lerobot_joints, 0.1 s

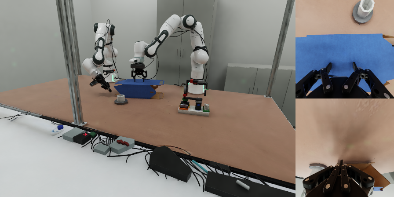R joints 43 27 -16 -126 76 131 40, 436 -171 45, -17 62 -76, -96 -27 0, 0. L joints -62 12 3 -126 0 138 -76, 299 62 127, 1 0 -100, 30 -95 0, 81. Camera 1665 804 487, -85 -41 -32, -43 90 0
{"right_j1.pos": 42.7, "right_j2.pos": 26.5, "right_j3.pos": -16.4, "right_j4.pos": -125.8, "right_j5.pos": 75.9, "right_j6.pos": 130.9, "right_j7.pos": 39.9, "right_grip.pos": 0, "left_j1.pos": -61.5, "left_j2.pos": 12.4, "left_j3.pos": 3.0, "left_j4.pos": -126.1, "left_j5.pos": 0.4, "left_j6.pos": 138.1, "left_j7.pos": -75.6, "left_grip.pos": 90}

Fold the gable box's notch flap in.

{"right_j1.pos": 42.7, "right_j2.pos": 26.5, "right_j3.pos": -16.4, "right_j4.pos": -125.8, "right_j5.pos": 75.9, "right_j6.pos": 130.9, "right_j7.pos": 39.9, "right_grip.pos": 0, "left_j1.pos": -60.7, "left_j2.pos": 12.8, "left_j3.pos": 3.2, "left_j4.pos": -126.2, "left_j5.pos": 0.3, "left_j6.pos": 138.2, "left_j7.pos": -73.6, "left_grip.pos": 90}
